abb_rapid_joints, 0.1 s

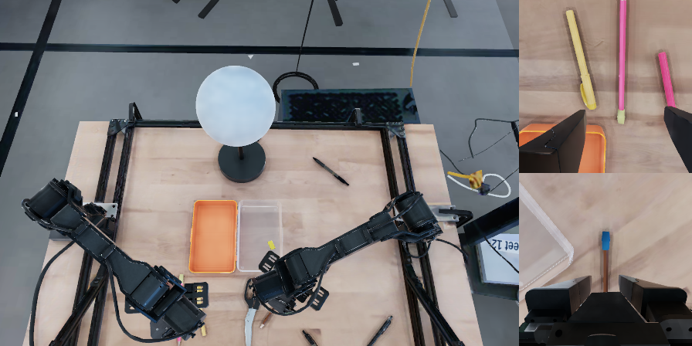R joints 22 121 89 -58 0 -31, -153 -89 56, 0 1 -100, -58 -82 0, 31. L joints -38 104 84 -70 0 48, -204 198 136, 1 0 -100, -8 100 0, 53. Camera -295 6 1051, 42 -1 -91, 1 -100 1
T_ROB_R: MoveAbsJ [22.4,120.8,89.5,-58.5,-0.4,-31.4], vmax, fine, tool0;
T_ROB_R: g_MoveTo 31.5;
T_ROB_L: MoveAbsJ [-38.1,103.7,83.8,-70.1,-0.3,48.4], vmax, fine, tool0;
T_ROB_L: g_MoveTo 52.7;

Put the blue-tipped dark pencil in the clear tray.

T_ROB_R: MoveAbsJ [22.6,120.8,89.7,-58.5,-0.3,-31.0], vmax, fine, tool0;
T_ROB_R: g_MoveTo 31.3;
T_ROB_L: MoveAbsJ [-38.1,103.8,81.9,-68.2,-0.3,48.4], vmax, fine, tool0;
T_ROB_L: g_MoveTo 36.2;
